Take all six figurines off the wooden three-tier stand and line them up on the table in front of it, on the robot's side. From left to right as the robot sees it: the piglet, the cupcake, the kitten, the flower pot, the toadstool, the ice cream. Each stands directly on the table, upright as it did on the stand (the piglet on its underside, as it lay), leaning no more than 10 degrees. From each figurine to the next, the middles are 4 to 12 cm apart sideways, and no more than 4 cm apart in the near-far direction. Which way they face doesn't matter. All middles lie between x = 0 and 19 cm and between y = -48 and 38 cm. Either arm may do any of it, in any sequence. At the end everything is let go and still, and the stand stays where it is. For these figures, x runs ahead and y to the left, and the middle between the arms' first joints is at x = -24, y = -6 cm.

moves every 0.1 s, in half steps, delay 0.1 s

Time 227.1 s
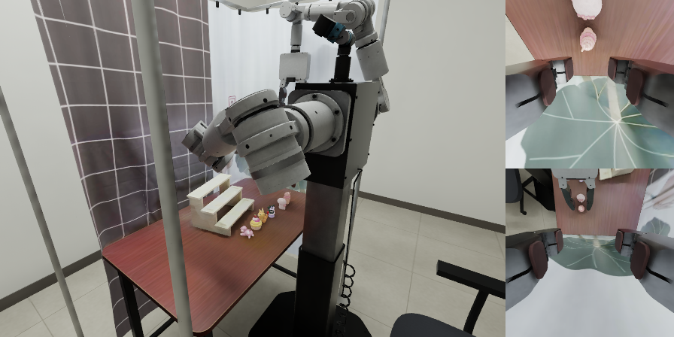C521 R551545584498600497420500560101e605444525 L546637555530585543419499559073e472566440

hold
hold
hold
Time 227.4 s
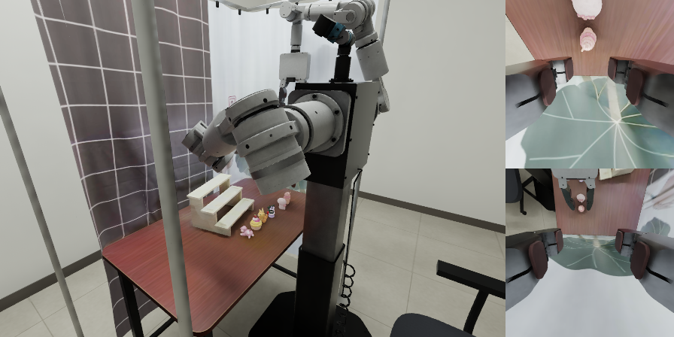C521 R551545584498600497420500560101e605444525 L546637555530585543419499559073e472566440

done
